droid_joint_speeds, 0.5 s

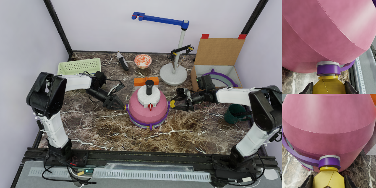R joints 27 99 49 -6 -59 -53, 268 -124 95, -8 90 -43, 100 8 0, 42. L joints -19 107 61 -44 65 41, 240 149 95, -31 -86 -41, -72 -8 69, 42. Camera -198 36 863, 56 2 -83, 4 -100 0

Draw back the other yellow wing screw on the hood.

[0.00, 0.00, 0.00, 0.00, 0.00, 0.00, 0.66, 0.00, 0.00, 0.00, 0.00, 0.00, 0.00, 0.62]
